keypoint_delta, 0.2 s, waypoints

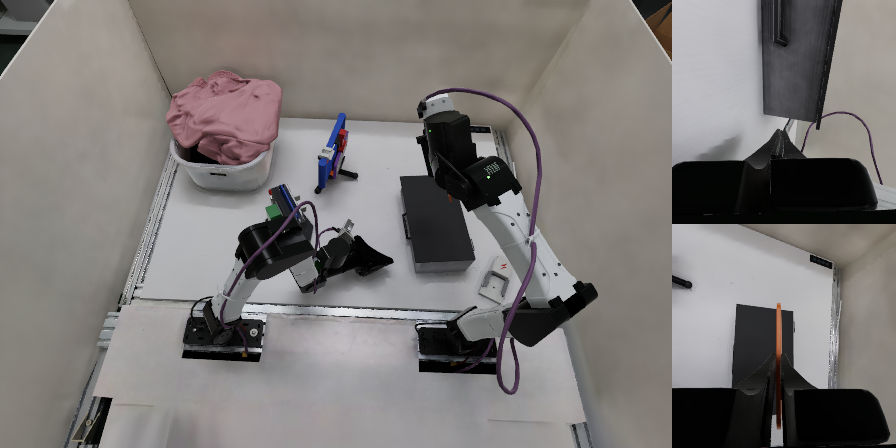R 248 622 526, 12 48 87, 93 -37 7, 4. L 168 939 407, 87 24 42, 23 -97 9, 0. Camera 988, 2 87 48, 100 -2 0

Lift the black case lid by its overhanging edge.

R500500500504498500496502500 L501488503506476495509477496
